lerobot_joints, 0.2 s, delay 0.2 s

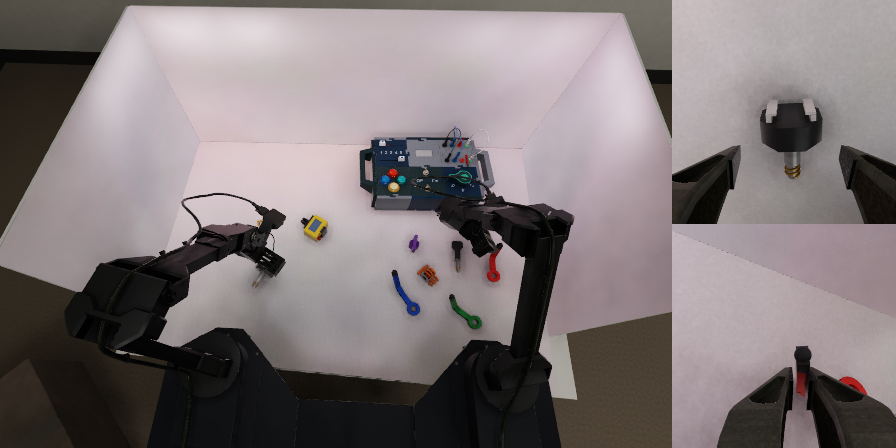R joints 9 39 19 -47 75 120, 326 -378 51, -29 -77 -56, -89 0 46, 7. L joints -12 3 51 2 36 17, 248 248 79, 0 1 -100, -50 -86 -1, 68. Camera -13 37 922, 42 2 -91, 4 -100 -1
{"right_j1.pos": 8.9, "right_j2.pos": 39.3, "right_j3.pos": 18.9, "right_j4.pos": -46.8, "right_j5.pos": 75.4, "right_j6.pos": 119.8, "right_grip.pos": 10, "left_j1.pos": -11.7, "left_j2.pos": 2.9, "left_j3.pos": 50.5, "left_j4.pos": 1.6, "left_j5.pos": 36.2, "left_j6.pos": 16.5, "left_grip.pos": 99}

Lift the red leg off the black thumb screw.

{"right_j1.pos": 8.9, "right_j2.pos": 39.3, "right_j3.pos": 18.8, "right_j4.pos": -46.8, "right_j5.pos": 75.5, "right_j6.pos": 119.9, "right_grip.pos": 0, "left_j1.pos": -11.0, "left_j2.pos": 3.8, "left_j3.pos": 50.6, "left_j4.pos": 1.3, "left_j5.pos": 35.6, "left_j6.pos": 15.7, "left_grip.pos": 100}
